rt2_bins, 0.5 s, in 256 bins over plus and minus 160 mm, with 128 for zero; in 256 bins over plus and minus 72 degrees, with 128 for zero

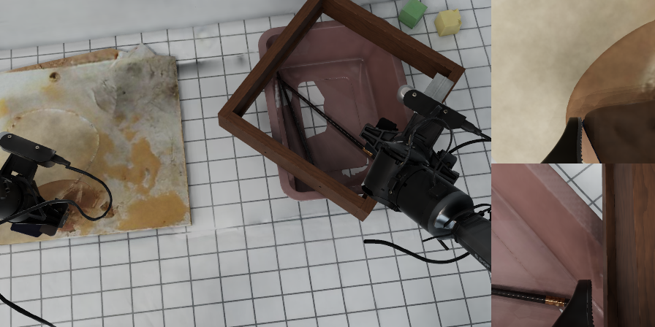R 350 -267 118, 38 -44 -81, -69 -72 7, 67. L 373 320 50, 13 -9 -99, -55 -84 0, 76. Camera 96 36 953, 31 -5 -95, -17 -99 0

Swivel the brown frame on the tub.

0 127 129 128 128 128 128 80 129 128 129 128 128 128 87
